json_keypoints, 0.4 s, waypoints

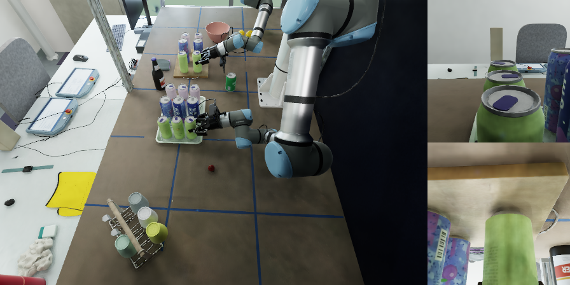R 539 -184 106, 88 -2 -47, 3 100 0, 58. L 531 378 93, 95 -1 -30, -1 -100 0, 58. Camera 379 1110 1009, 2 -57 -82, -100 -3 -1
{"right": {"points": [433.7, -181.3, 162.9, 538.3, -223.0, 106.0, 540.3, -145.1, 105.9]}, "left": {"points": [416.3, 380.0, 129.2, 530.1, 339.4, 92.7, 531.2, 417.3, 92.6]}}

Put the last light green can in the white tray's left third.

{"right": {"points": [432.6, -180.0, 159.9, 537.8, -201.7, 103.2, 538.8, -163.8, 103.2]}, "left": {"points": [415.1, 381.3, 125.4, 529.1, 360.9, 89.1, 529.7, 398.1, 89.0]}}
